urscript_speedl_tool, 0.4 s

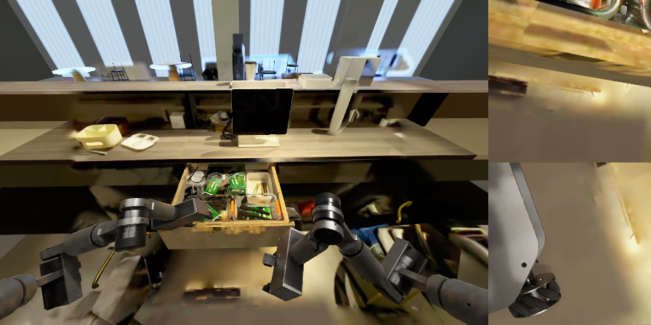R 85 578 190, -24 97 9, 33 0 94, 72. L -162 542 357, 24 86 46, 93 -34 16, 72. Base. Head 0 38. Camera 605, 0 61 79, 100 0 0

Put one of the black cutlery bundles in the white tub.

speedl(in_tool([0.000, 0.000, 0.000, 0.00, 0.00, 0.00]), a=5) # right
rq_move(2) # right
speedl(in_tool([0.000, 0.000, 0.000, 0.00, 0.00, 0.00]), a=5) # left
rq_move(1) # left
set_base([0.047, 0.006, 0.004])
set_head([0.00, 0.00])
